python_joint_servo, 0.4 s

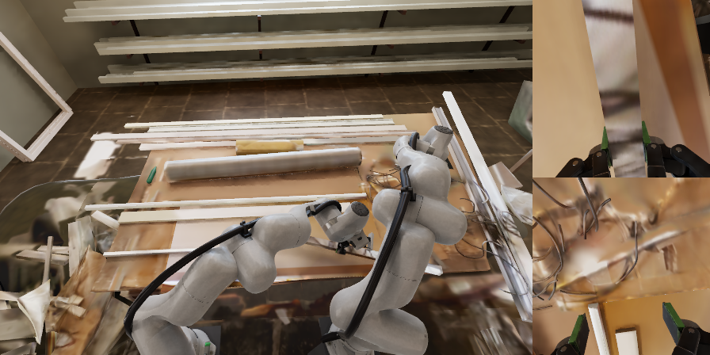R joints -24 34 -15 -81 9 115 53, 581 -717 208, 0 1 -100, -100 4 0, 88. L joints -51 55 -17 -70 18 122 39, 357 -355 47, 1 2 -100, -95 31 0, 34. Camera -111 -1 1145, 65 -3 -76, -7 -100 -2
right.servo_j([-0.426, 0.602, -0.254, -1.420, 0.153, 1.998, 0.929])
right.gripper.move(0.088)
left.servo_j([-0.883, 0.968, -0.298, -1.225, 0.311, 2.138, 0.682])
left.gripper.move(0.034)

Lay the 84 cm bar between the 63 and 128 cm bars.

left.servo_j([-0.865, 0.908, -0.317, -1.260, 0.293, 2.122, 0.690])
left.gripper.move(0.000)
